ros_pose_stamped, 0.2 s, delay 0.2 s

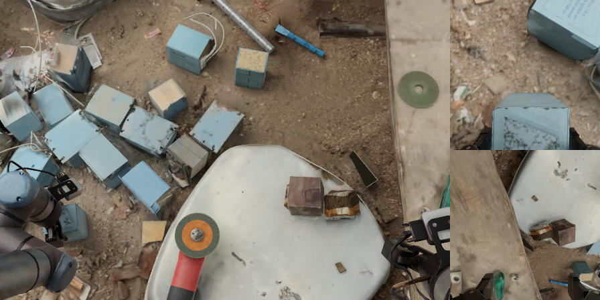R 376 -361 414, 47 4 -88, -1 100 4, 87. L 301 395 -48, 0 0 -100, 87 49 0, 87. Camera 153 -95 1208, 35 11 -93, 29 -96 0
right_pose: {position: {x: 0.3762, y: -0.3613, z: 0.4145}, orientation: {x: -0.001, y: 0.970, z: 0.019, w: 0.241}}
right_gripper: {position: 0.0869}
left_pose: {position: {x: 0.3009, y: 0.3953, z: -0.0485}, orientation: {x: 0.504, y: 0.864, z: -0.001, w: 0.001}}
left_gripper: {position: 0.0874}

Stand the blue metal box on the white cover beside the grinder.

right_gripper: {position: 0.0876}
left_pose: {position: {x: 0.3008, y: 0.3953, z: -0.0565}, orientation: {x: 0.504, y: 0.864, z: -0.001, w: 0.001}}
left_gripper: {position: 0.0476}
